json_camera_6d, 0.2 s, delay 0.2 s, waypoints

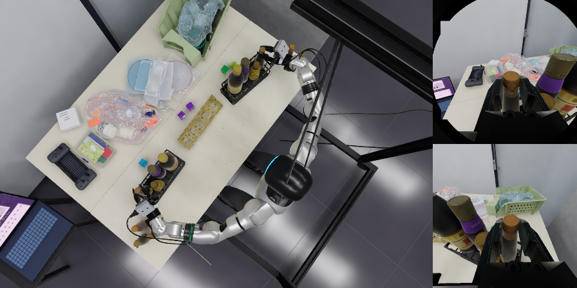R 182 -383 1270, -86 -43 26, 48 -87 15, 23. L -301 171 1186, -57 -79 21, 82 -57 7, 24. Camera 1410, 0 -16 -99
{"right": {"position": [0.182, -0.383, 1.270], "rotation": [-0.167, -0.252, -0.953, 0.475, -0.868, 0.146], "gripper": 0.023}, "left": {"position": [-0.301, 0.171, 1.186], "rotation": [-0.063, -0.214, -0.975, 0.820, -0.568, 0.072], "gripper": 0.024}}

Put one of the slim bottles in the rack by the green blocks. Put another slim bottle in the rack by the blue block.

{"right": {"position": [0.181, -0.383, 1.280], "rotation": [-0.147, -0.226, -0.963, 0.476, -0.870, 0.131], "gripper": 0.000}, "left": {"position": [-0.301, 0.170, 1.195], "rotation": [-0.041, -0.216, -0.976, 0.822, -0.562, 0.090], "gripper": 0.000}}
